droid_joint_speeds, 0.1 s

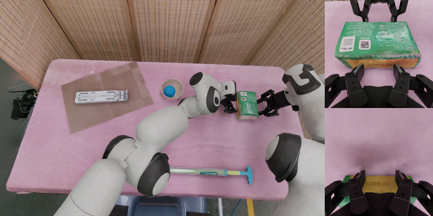R joints -18 54 -14 -77 38 109 -2, 628 -491 22, -2 47 -88, -100 0 2, 55. L joints -28 79 -22 -46 -35 143 44, 634 -366 22, -1 -75 -66, -100 2 -1, 55. Camera 226 -7 869, 39 2 -92, 8 -100 1

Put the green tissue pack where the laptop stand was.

[0.01, -0.12, -0.02, 0.00, -0.05, -0.12, 0.04, 0.36, 0.07, -0.30, -0.01, -0.37, -0.04, 0.07, 0.01, 0.35]
